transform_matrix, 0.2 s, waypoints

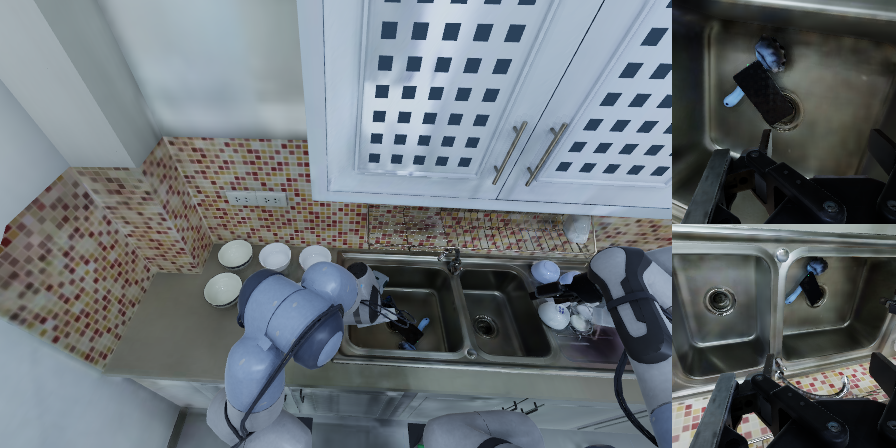R 339 -500 566, 24 33 -91, -8 94 32, 88. L 418 -70 251, 4 -30 -95, -15 94 -30, 88. Camera -105 68 1345, 67 3 -74, 5 -100 0
right matrix: -0.969 -0.081 0.235 0.339 0.002 0.943 0.333 -0.500 -0.249 0.324 -0.913 0.566; gripper: 0.088
left matrix: -0.987 -0.153 0.042 0.418 -0.159 0.942 -0.296 -0.070 0.005 -0.299 -0.954 0.251; gripper: 0.088

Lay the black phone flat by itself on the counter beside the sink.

right matrix: -0.969 -0.080 0.236 0.339 0.003 0.943 0.333 -0.500 -0.249 0.324 -0.913 0.566
left matrix: -0.918 -0.392 0.058 0.435 -0.391 0.870 -0.301 -0.145 0.067 -0.299 -0.952 0.185
